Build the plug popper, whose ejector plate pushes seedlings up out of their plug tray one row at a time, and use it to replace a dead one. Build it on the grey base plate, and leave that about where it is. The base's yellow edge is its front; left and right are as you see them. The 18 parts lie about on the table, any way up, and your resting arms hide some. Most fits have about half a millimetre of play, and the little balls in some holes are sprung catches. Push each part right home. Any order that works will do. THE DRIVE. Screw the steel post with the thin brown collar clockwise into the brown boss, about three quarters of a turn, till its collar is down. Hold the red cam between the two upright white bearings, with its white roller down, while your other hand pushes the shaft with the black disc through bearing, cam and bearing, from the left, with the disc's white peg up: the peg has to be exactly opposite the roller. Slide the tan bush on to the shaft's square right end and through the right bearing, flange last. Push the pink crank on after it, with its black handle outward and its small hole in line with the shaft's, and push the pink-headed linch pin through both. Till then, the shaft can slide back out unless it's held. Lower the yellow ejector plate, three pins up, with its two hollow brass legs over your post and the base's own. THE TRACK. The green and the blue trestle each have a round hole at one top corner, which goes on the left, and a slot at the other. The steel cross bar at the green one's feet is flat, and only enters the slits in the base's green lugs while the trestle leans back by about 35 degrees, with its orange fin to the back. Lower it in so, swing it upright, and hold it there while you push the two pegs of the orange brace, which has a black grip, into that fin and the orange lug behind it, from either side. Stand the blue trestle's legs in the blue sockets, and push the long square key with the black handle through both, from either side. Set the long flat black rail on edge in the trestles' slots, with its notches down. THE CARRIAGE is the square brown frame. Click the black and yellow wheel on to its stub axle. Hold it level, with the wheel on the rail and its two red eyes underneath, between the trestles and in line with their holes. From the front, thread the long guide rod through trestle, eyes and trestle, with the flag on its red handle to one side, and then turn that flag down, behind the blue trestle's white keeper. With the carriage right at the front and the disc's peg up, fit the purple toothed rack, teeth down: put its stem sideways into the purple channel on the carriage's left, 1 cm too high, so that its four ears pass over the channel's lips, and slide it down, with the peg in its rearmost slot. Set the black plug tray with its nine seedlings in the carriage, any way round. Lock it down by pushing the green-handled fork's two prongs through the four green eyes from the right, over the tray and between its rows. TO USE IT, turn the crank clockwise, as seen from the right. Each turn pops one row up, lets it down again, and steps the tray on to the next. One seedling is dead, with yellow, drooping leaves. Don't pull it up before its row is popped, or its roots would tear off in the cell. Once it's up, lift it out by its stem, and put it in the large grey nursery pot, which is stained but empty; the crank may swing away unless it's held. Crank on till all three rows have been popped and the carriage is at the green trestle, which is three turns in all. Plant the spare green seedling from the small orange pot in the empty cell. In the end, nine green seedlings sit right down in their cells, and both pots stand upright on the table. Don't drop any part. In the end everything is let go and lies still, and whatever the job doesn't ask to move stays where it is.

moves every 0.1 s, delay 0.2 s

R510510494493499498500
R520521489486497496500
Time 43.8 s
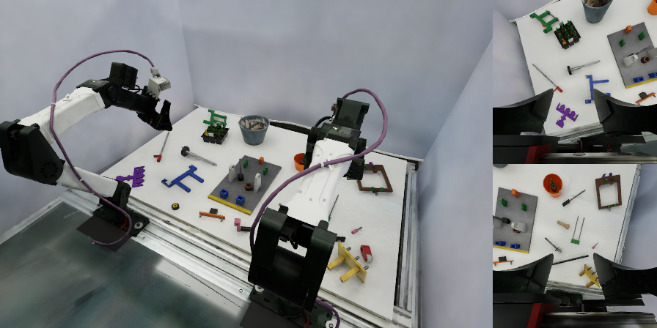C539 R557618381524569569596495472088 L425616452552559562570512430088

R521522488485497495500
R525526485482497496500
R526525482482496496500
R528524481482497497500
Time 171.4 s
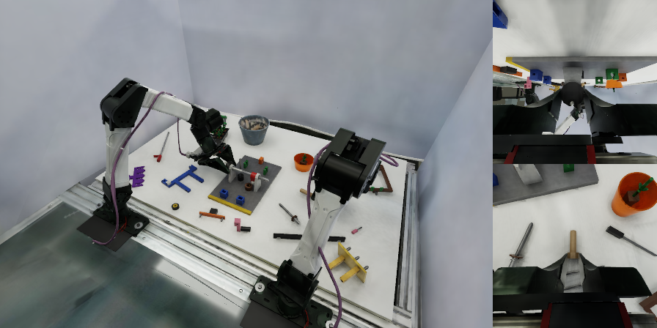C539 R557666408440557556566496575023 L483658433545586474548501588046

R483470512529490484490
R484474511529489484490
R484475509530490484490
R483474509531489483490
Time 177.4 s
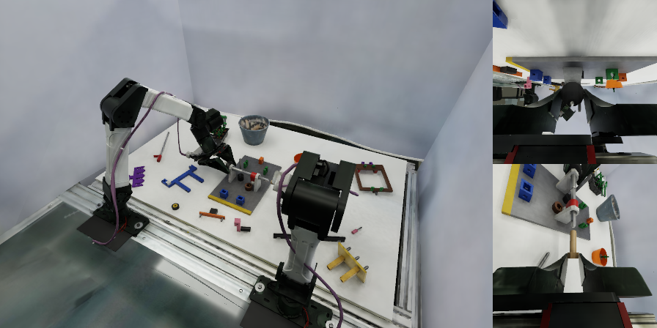C539 R531655406438535570533430564024 L483658433545586474548501588046

R499503501
R498504500
R498505500
R498505499
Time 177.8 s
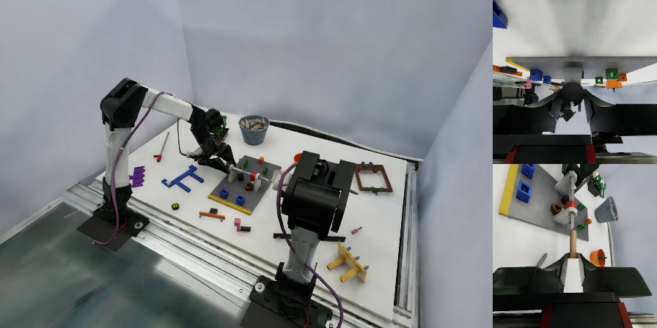C539 R530654407438535570532429563024 L483658433545586474548501588046

R498505499
R499505499
R499505499
R499505499
R499505499
R499505499
R498505499
R499502499
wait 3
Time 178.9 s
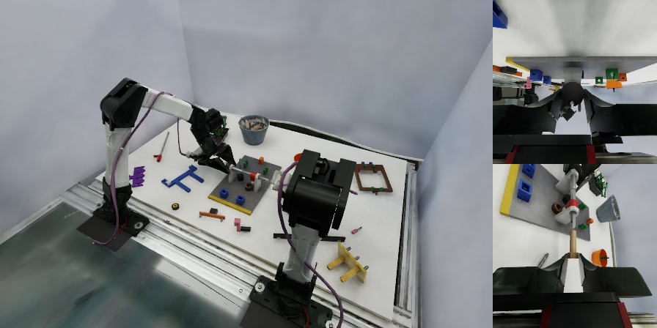C539 R530655407438535570532430564024 L483658433545586474548501588046

hold
hold
hold
R498499500
R497499500
R498500500
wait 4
R498500500
R498500499
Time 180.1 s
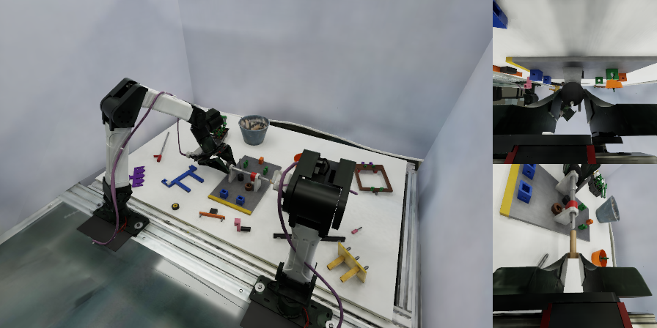C539 R530655407437535570532430564024 L483658433545586474548501588046

R498501499
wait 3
R498501499
R499501499
hold
hold
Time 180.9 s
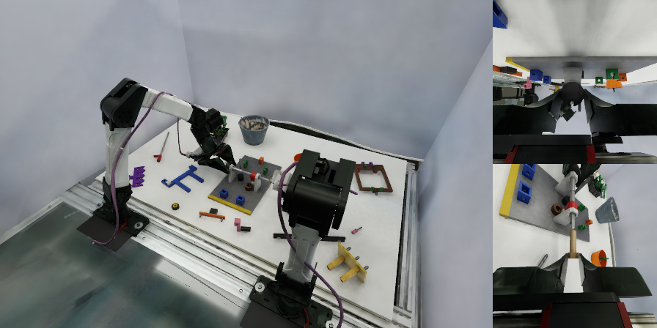C539 R530655407437534570532430564024 L483658433545586474548501588046

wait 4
R499501499
R498501500
R498502500
R498502500
R499502500
R499502500
R499502500
R499502499
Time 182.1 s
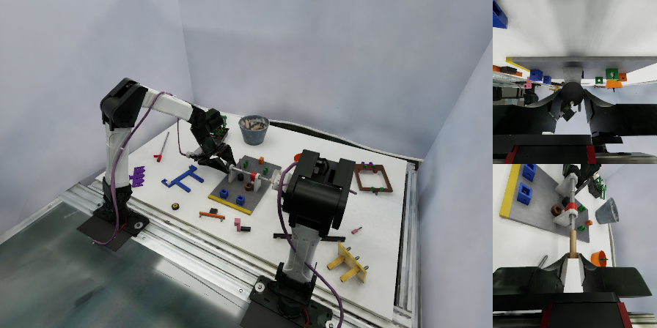C539 R529654407437534569532430564024 L483658433545586474548501588046

R500502499
R500503499
R500502499
R500503499
R500503499
R500502499
R500502499
R500502499
R500503499
R500503499
R500502499
R500503499
R500503499
R502502498
R505502497
R505502497
R504502497
R503502498
R504501498
R504501498
R504501498
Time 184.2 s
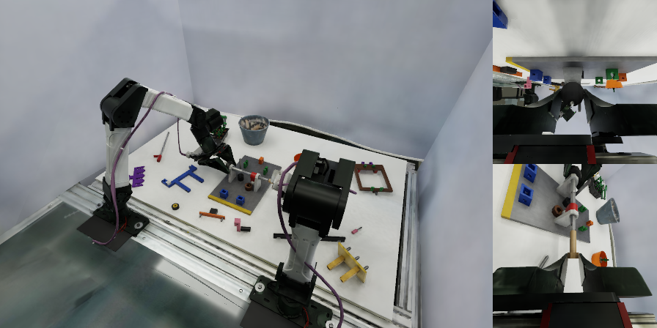C539 R529655407436534569532430564024 L483658433545586474548501588046

R504501499
R504501499
R503501499
R503501499
R503501499
R503501499
R503501499
R503501499
R502501499
hold
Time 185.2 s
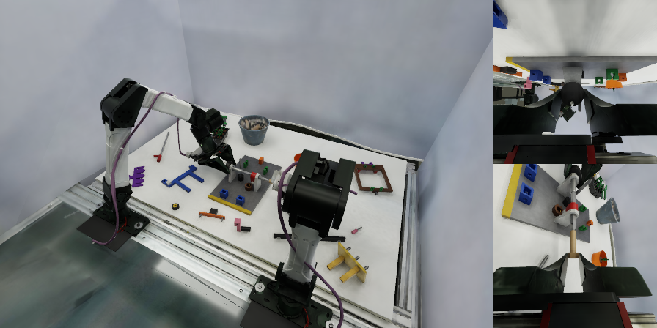C539 R529655407436534569532430564024 L483658433545586474548501588046

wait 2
R498500501
R496500501
R497500502
R497500501
R498500501
R498500501
R498500501
R498500501
R498500501
R498500501
R498500501
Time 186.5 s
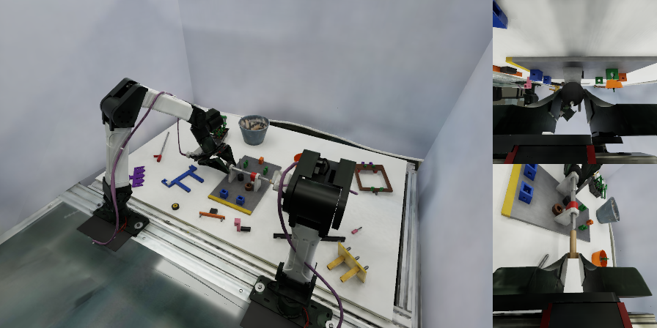C539 R530655407437534569532430564024 L483658433545586474548501588046

hold
hold
R501502500
R501502500
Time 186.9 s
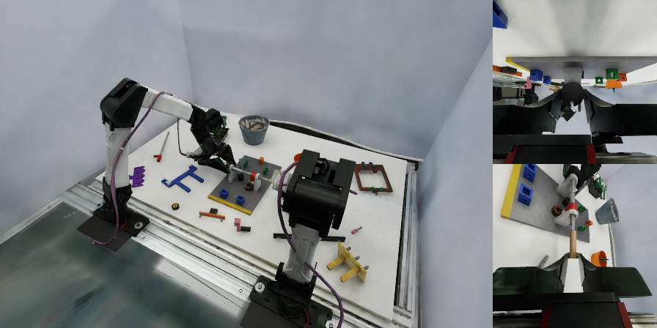C539 R529654407436534569532430564024 L483658433545586474548501588046

R501502499
R500502499
R501502499
R501502499
R500502499
R500502499
R503502499
R505502498
R505502498
R504502498
R503502499
R503502499
R503502499
R503502499
R503502499
R503502499
R503502499
R503502499
R503502499
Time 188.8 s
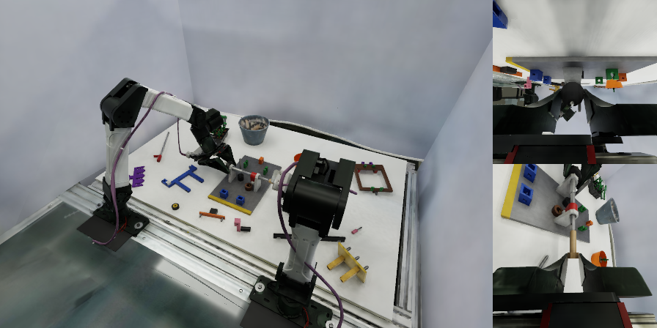C539 R529655407436534569532430564024 L483658433545586474548501588046

R503501499
R503501499
hold
hold
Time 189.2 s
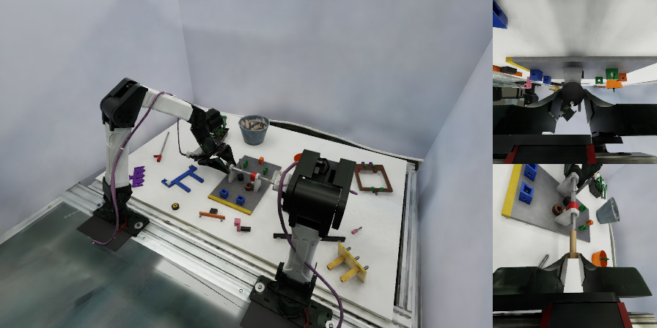C539 R530655407437534569532430564024 L483658433545586474548501588046

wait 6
R500498501
R498498502
R497498502
R497498502
R497498502
R498498502
R498498502
R498498502
R498498502
R498498502
R498498502
R498498502
R498498502
R498498502
R498498502
R499498502
R499498502
R498498502
R498498502
R499498502
R499498502
R498499502
R498498503
R497498504
R495498505
R494498505
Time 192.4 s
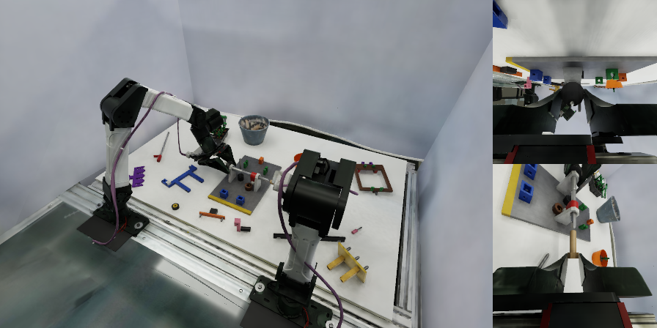C539 R530655407437535569533431564024 L483658433545586474548501588046

R493499505
R493500504
R495501503
R496502502
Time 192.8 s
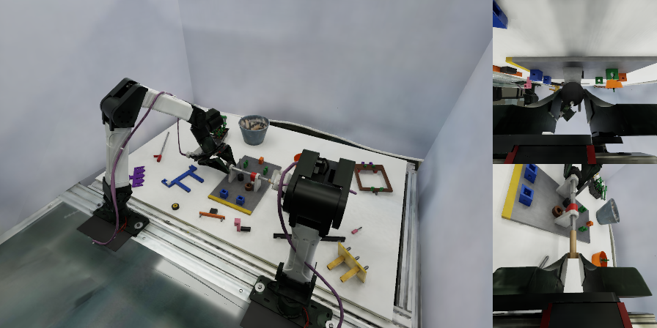C539 R529655407436534569532430564024 L483658433545586474548501588046

R496502501
R496502501
R496502501
R495502500
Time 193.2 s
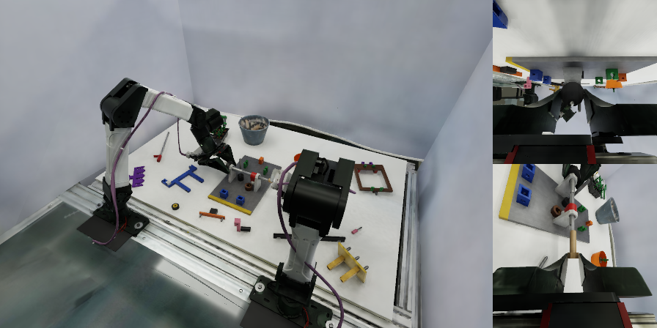C539 R529654408437534570533430564024 L483658433545586474548501588046

R495502500
R495502500
R496502500
R495502500
R495502500
R495502500
R495502499
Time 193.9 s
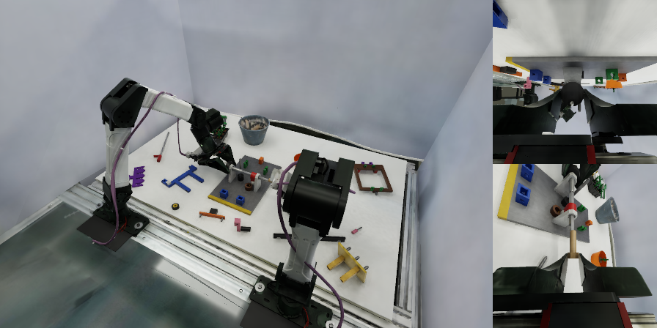C539 R529655408437534570533430564024 L483658433545586474548501588046

R495501499
R495502499
R495502499
R495502499
R495502499
R495502499
R495501499
R495501499
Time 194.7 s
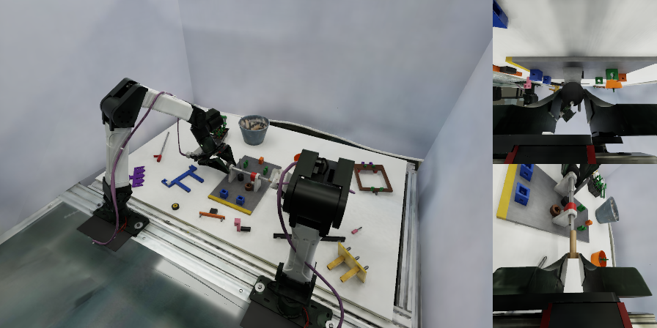C539 R529655408438534570533430563024 L483658433545586474548501588046

R496500499
hold
hold
hold
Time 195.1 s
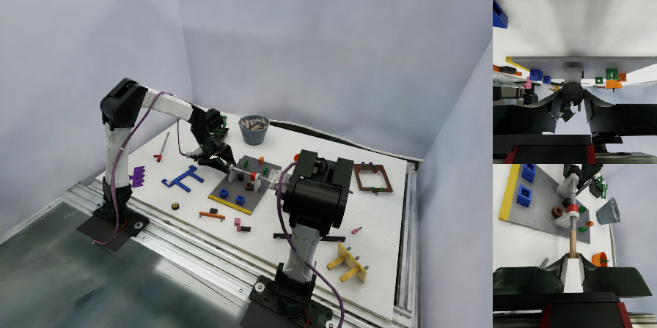C539 R528655408437535570532430564024 L483658433545586474548501588046

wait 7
R500499500
R499499502
R497499502
R496499502
R496499502
R496499502
R496499502
R496499502
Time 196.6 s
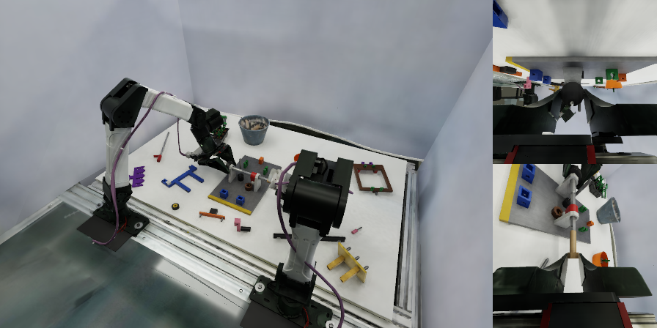C539 R528655408437535570534431564024 L483658433545586474548501588046

R497499501
R497499501
R498499501
R498499501
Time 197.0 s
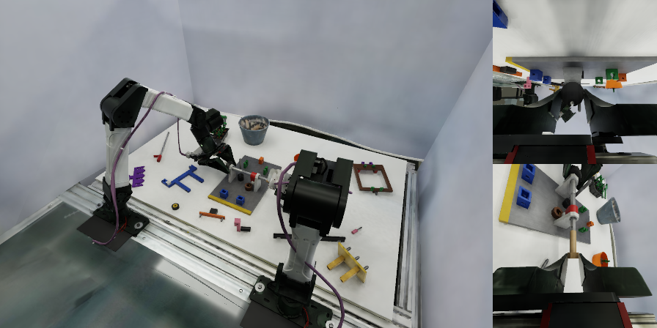C539 R527655408437535570533431564024 L483658433545586474548501588046

R498499501
R498499501
R498499501
R498499501
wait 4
R498499503
R497498505500502500490
R494498507 L501500499
R493498507
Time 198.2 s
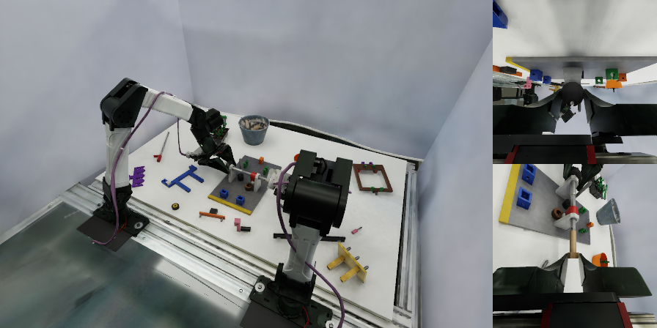C539 R526655409437535570533431564024 L483658433545586474548501588046

R494499507 L502499499
R494499506 L504499498
R493499507 L505499497
R492499507 L506499496
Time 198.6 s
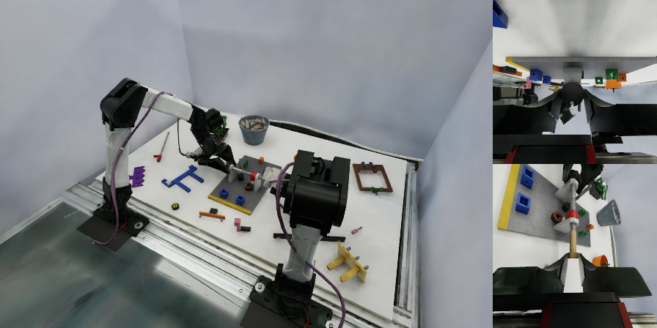C539 R524655410438535570533431564024 L483658434545586474548501588046

R493499506 L506499496
R492499505 L506499496
R492499504501499500490 L506499496
R493500503 L506499496
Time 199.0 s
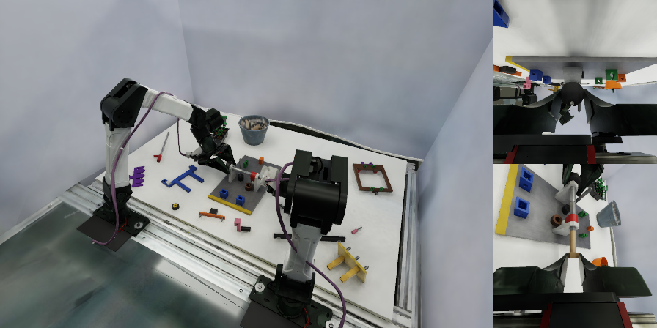C539 R521655411438535570533431564024 L483658433544586475547501588046

R496500502 L505499497
R498500501 L505499497
L505500497
L505499497
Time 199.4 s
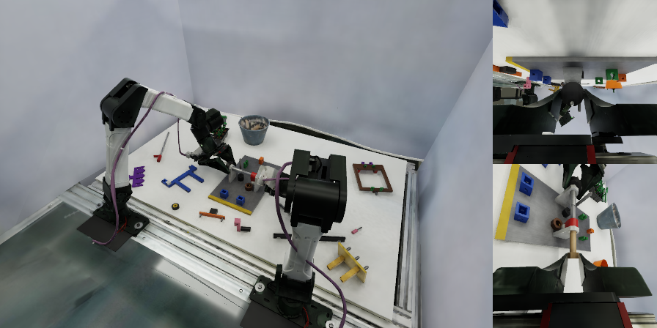C539 R520655412438535570533431564024 L483658433544586475548501588046

L505499497
L505499497
L505500497
L505499497
L505499497
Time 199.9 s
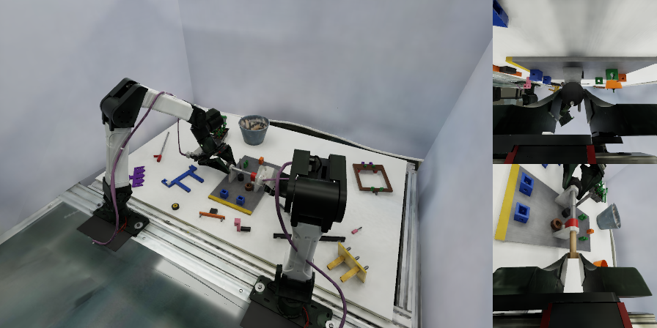C539 R519655412438535570533430564024 L483658433544586475548501588046

L505499497
L505499497
L505499497
L505499497
L505499497
L505500497
L505499497
L505499497
L505499497
L505499497
L503499499
R501500500 L501499500
L500499501
L499499502500500498490
L499499502
L499499502
L499499502
L499499502
L499499502
L499500502
L499499502
L499499502
L499499502
L499499502
L499499502
L499499502
L499499502
L499499502
L499499502
L499500502
L499499502
L499499502
hold
R498499501 L499499502
R497499501500500501490 L499499502
R496499502 L499500502
R495500502
R495500502 L499499502
R495500502 L499499502
R495499502 L499499502
R496500501
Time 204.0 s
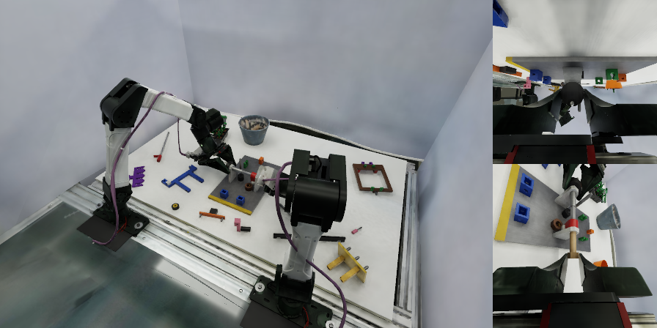C539 R519655412437534570533430564024 L483658433544586475548501588046

R496500501 L499500502
R496500501
R496499502 L499499502
R496500501
R496500501 L499499502
R496500501
R496500501
R496499502
R496500501
R497499501
R498500501
R498499500
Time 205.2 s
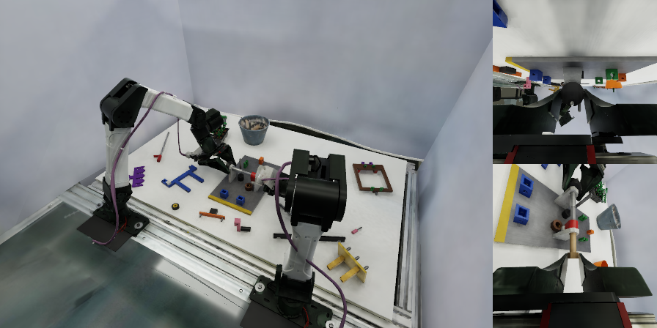C539 R519655413438534570533431564024 L483658433545586475548501588046

R498500500
R498500500
R498499500
R498499500
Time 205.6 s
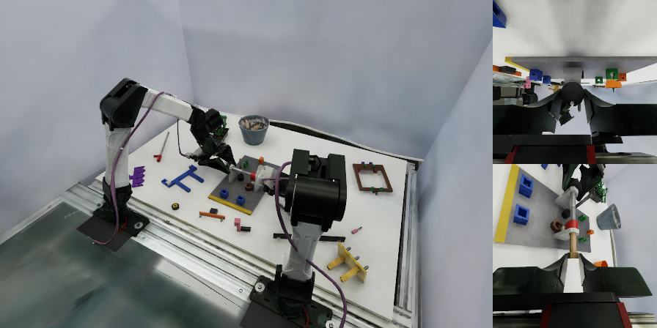C539 R519655413437534570533431564024 L483658433546585474548501588046

R498499500
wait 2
R497499503
R495499505
R493499506
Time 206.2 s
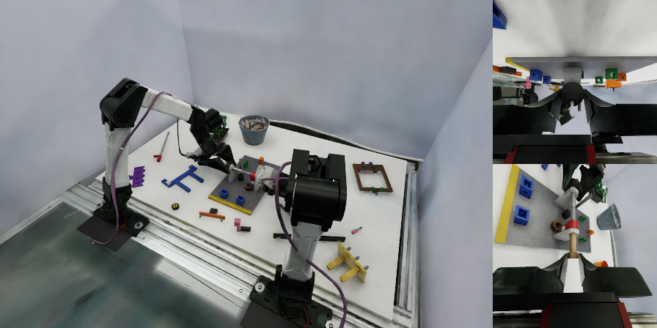C539 R518655413437534570534431564024 L483658434546585474548501588046

R492499507
R492499507
R493499507
R493499507
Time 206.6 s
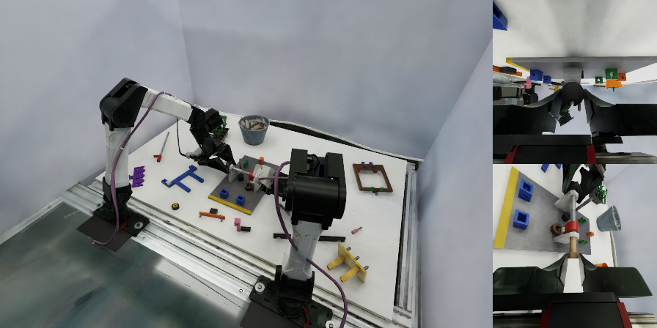C539 R516655414437534570534431564024 L483658434546585474548500588046

R493499507
R492499507
R492499507499501500490
R492499507
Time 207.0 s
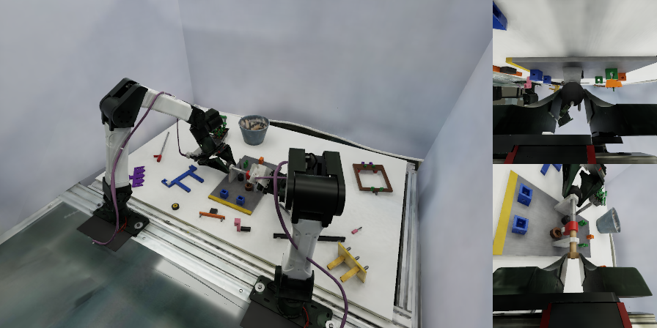C539 R514655415437534570533430563024 L483658434546585474548500588046

R493499507
R495499505
R495500505
R494500504499499501490
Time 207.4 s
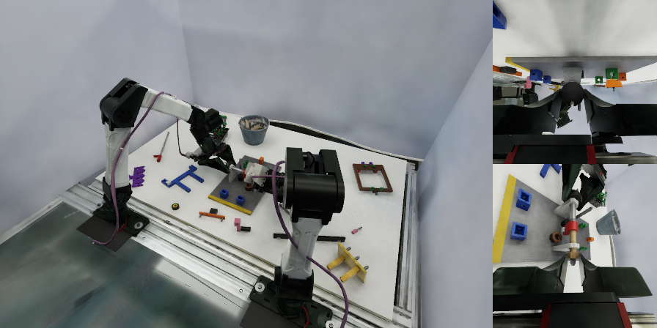C539 R511655417438534571533430563024 L483658434546585474548500588046

R494500504
R496500503
R498500502
R498500502
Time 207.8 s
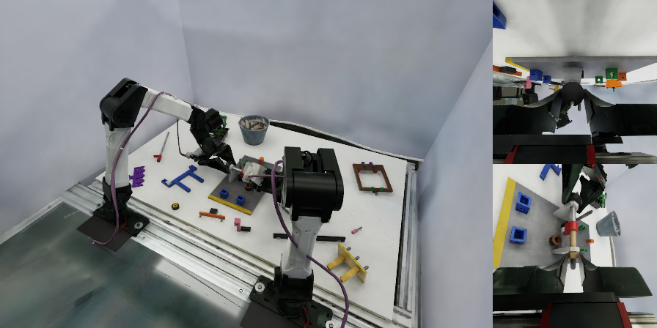C539 R509655418438533571533430563024 L483658434546585474548500588046

R498500502
R499500502
R499500501
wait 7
R501499500
R503499499500500500490
R503499499500500500520
R503499499500500500520
R503499499500500500519
R506500500
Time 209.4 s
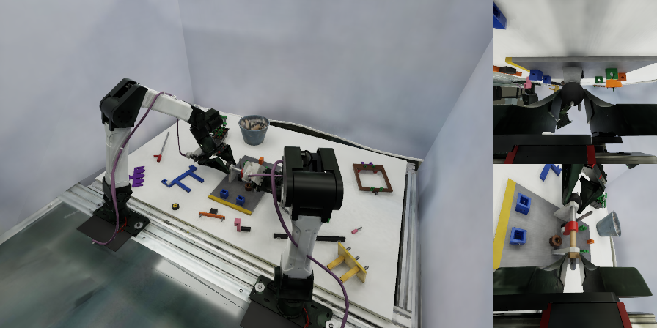C539 R509655418437533570533430563032 L483658434546585474548500588046

R508500501500503499500
R508500502500503499500
R508500502501503499500
R508500502501503499500
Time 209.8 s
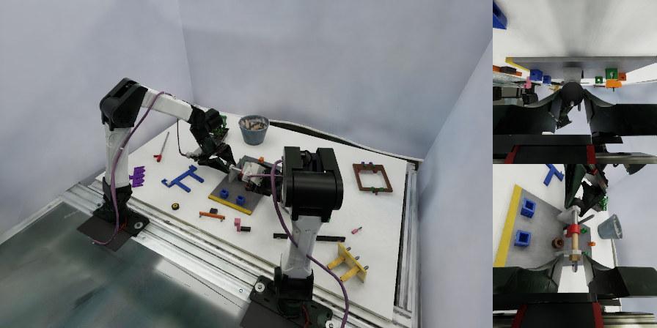C539 R508655417435533569533431564043 L483658434546585474548501588046

R508500502501503498500
R509500502501503498500
R509500502501504498500
R509500502501504498500
R508500502501503498500
R509500502501503498500
R509500502501504498500
R509500502501504498500
R509500502501503498500
R509500502501504498500
R509500502501504498500
R508500502501503498500
R509500502501504498500
R509500502501504498500
R509500502501504498500
R509500502501504498500
R509500502501503498500
R508500502501503498500
R507500502501503498500
R507500502501503498500
R507500502501503498500
R507500502501503498500
R507500502501503498500
R506500501
R505499501
R504499500
R503499500
R503499500
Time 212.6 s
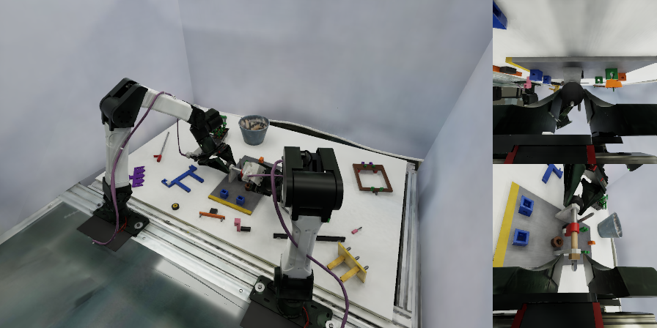C539 R508655417436533570533431564043 L483658434546585474548501588046

R503499500
R503499500
R503499500
R503499500
R502499500
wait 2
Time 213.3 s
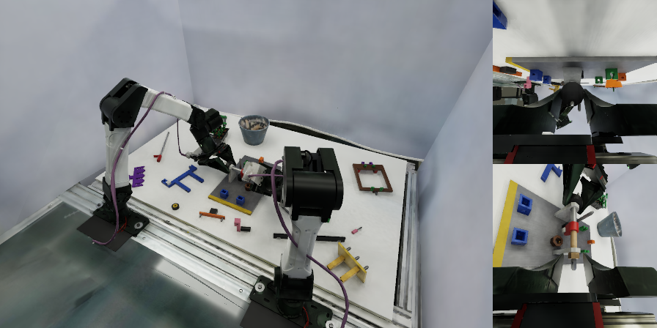C539 R509655417437534570534431564043 L483658434546585474548501588046

R497500491497500500500
R494502483493500500500
R490501474489499500500
R488503469487498500500
R486499472485497500500
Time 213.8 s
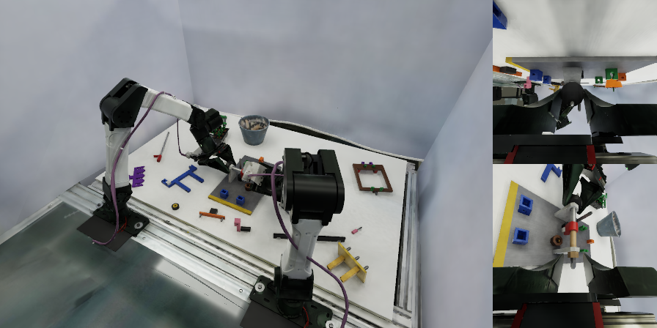C539 R509654416438534570534431563043 L483658434546585474548501588046

R485495475484496500500
R484494475481494500500
R484489477481492499500
R483493471479491500500
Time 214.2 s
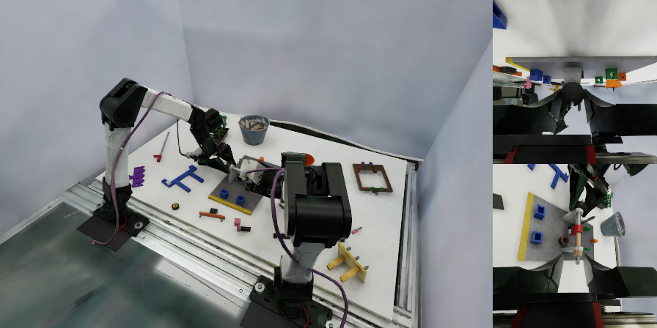C539 R507650410437540566533436570043 L483658434546585474548501588046

R481501463476489500500
R480510455473489501500
R478513451472488501500
R479515447470487502500
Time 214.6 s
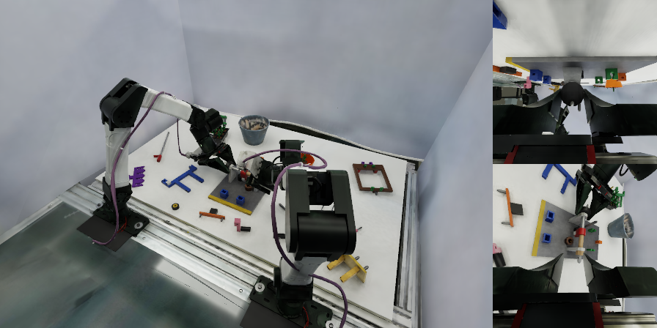C539 R505646405435550557528446580043 L483658434546585474548501588046

R479516444469487502500
R480512442469487503500
R481511441469488503500
R483508451475490504500
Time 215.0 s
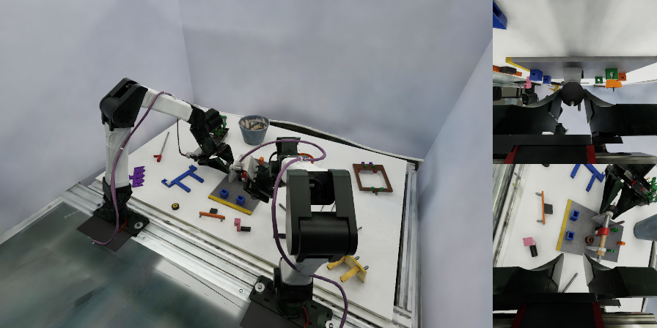C539 R502649393433563539521466592043 L483658434546585474548501588046

R484501457478491504500
R484495463481492505500
R485492472485493505500
R484493479488494505500
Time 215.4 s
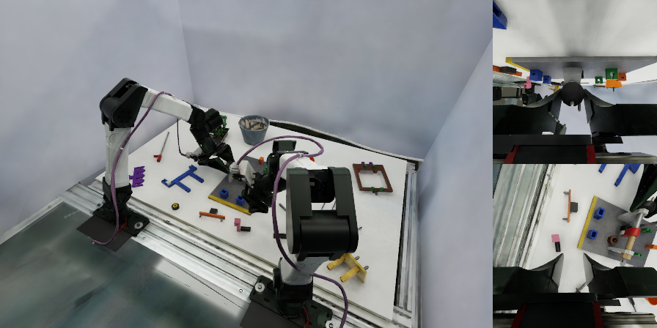C539 R500652381431570521515485598043 L483658434546585474548501588046

R482496484490495505500
R482501485491495505500
R484504487492496505500
R486507487492497504500
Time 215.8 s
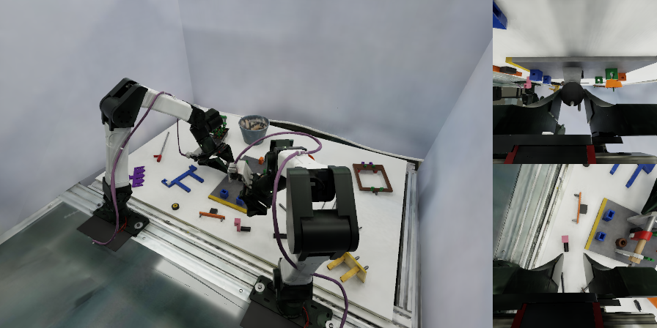C539 R498651377431571514512492599043 L483658434546585474548501588046

R487509486491498504500
R487511485491498504500
R488513484490498504500
R490511486491498504500
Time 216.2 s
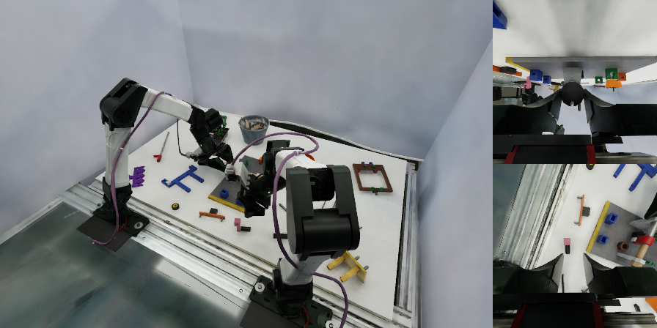C539 R496651376430571512510492599043 L483658434546585474548501588046

R492507488493499503500
R493503490494499503500
R493502490495499503500
R493502490495499503500
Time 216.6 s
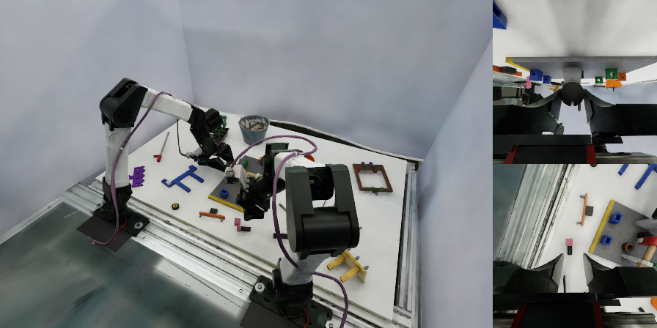C539 R496653375430571511509494599043 L483658434546585474548501588046

R493502490494499503500
R493502490494499503500
R493502490494499503500
R493502490494499503500
R493502490494499503500
R493502490494499503500
R494502490495499502500
R496502492495500502500
R498502494497500501500
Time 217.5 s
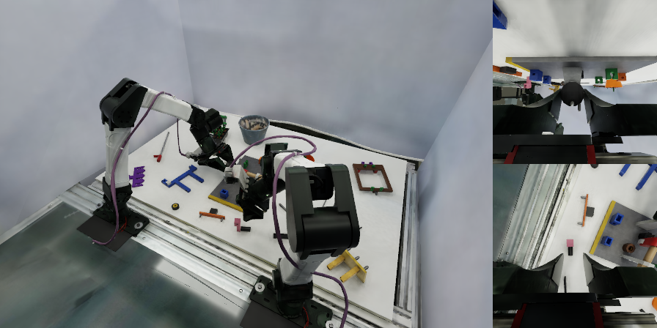C539 R495653375430570509509496599043 L483658434546585474548501588046

R499501496
R499501497
R499501498
R499501498
